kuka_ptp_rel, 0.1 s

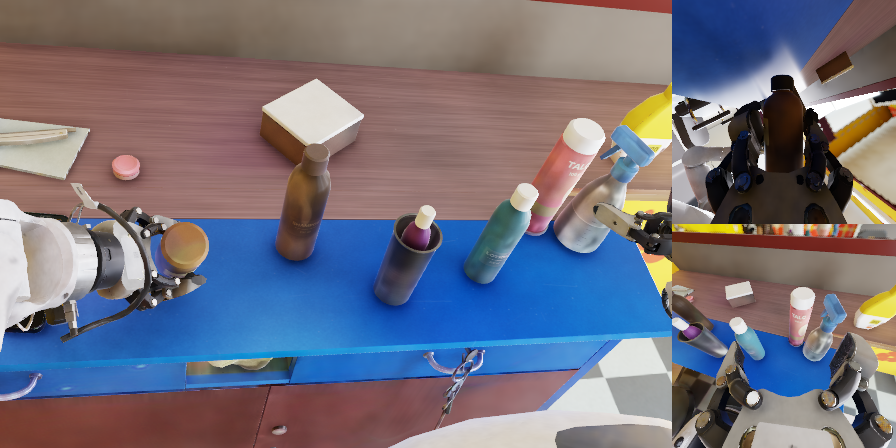R joints -86 -76 121 -128 -48 -27 60, 456 -337 1080, 93 28 -24, 29 -96 1, 120. L joints 73 -50 -78 -103 -97 56 13, 461 180 956, 45 -68 -57, 87 19 46, 53. Camera -1 198 1588, 61 -25 -75, -15 -97 19

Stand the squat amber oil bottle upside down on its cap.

L: PTP_REL {A1 -1.22, A2 -0.01, A3 1.21, A4 -0.32, A5 -10.60, A6 -6.31, A7 9.97}
L: GRIP(33.8)
